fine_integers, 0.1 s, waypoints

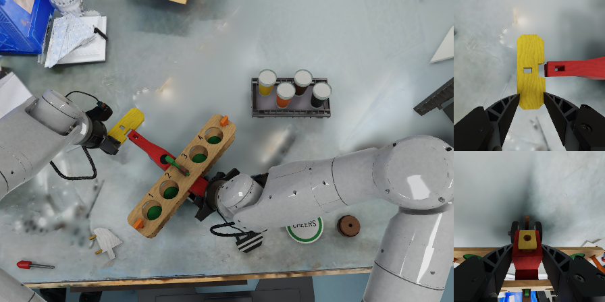R 357 55 100, 32 39 -86, -76 65 0, 40. L 499 298 108, 20 -16 -97, -65 -76 -1, 50. Camera 120 6 1026, 34 -2 -94, -5 -100 0
35684,5454,10015,-11124,23994,3064,4001,49891,29753,10753,28512,-10571,3768,4973

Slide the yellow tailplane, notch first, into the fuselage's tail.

35686,5460,10030,-11271,23963,3003,0,49884,29565,10922,28469,-10497,3699,690
